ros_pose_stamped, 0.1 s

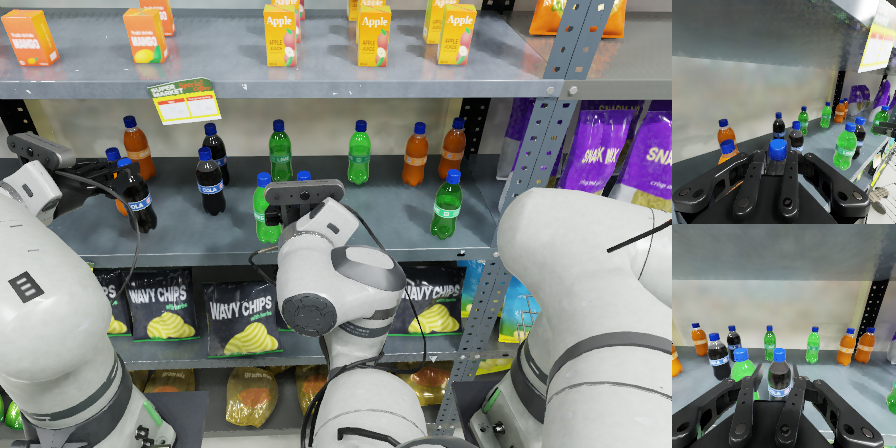R 397 28 154, 99 2 -17, 2 -100 1, 50. L 445 361 191, 82 -55 -17, -56 -83 0, 27. Camera -328 13 690, 76 -5 -64, -5 -100 2
right_pose: {position: {x: 0.3969, y: 0.0283, z: 0.1535}, orientation: {x: -0.765, y: -0.009, z: -0.643, w: 0.002}}
right_gripper: {position: 0.0498}
left_pose: {position: {x: 0.4448, y: 0.3606, z: 0.1907}, orientation: {x: 0.730, y: -0.222, z: 0.617, w: 0.190}}
left_gripper: {position: 0.0270}

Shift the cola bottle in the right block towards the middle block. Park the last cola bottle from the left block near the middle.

right_pose: {position: {x: 0.3952, y: 0.0181, z: 0.1537}, orientation: {x: -0.765, y: 0.000, z: -0.644, w: 0.002}}
right_gripper: {position: 0.0497}
left_pose: {position: {x: 0.4452, y: 0.3562, z: 0.1878}, orientation: {x: 0.732, y: -0.222, z: 0.615, w: 0.190}}
left_gripper: {position: 0.0000}
